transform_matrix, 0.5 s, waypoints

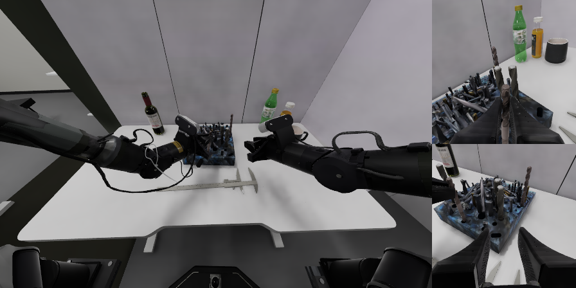R 311 -130 186, 78 44 -44, 50 -87 0, 32. L 359 17 168, 75 -61 -27, -66 -74 -13, 9. Camera 17 -11 456, 73 0 -68, 0 -100 0
right matrix: 0.381 0.496 0.780 0.311 0.221 -0.868 0.444 -0.130 0.898 0.003 -0.440 0.186; gripper: 0.032
left matrix: 0.120 -0.656 0.745 0.359 -0.274 -0.744 -0.610 0.017 0.954 -0.131 -0.268 0.168; gripper: 0.009

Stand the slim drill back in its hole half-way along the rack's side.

left matrix: 0.134 -0.664 0.735 0.356 -0.297 -0.735 -0.610 0.016 0.945 -0.137 -0.296 0.165; gripper: 0.000
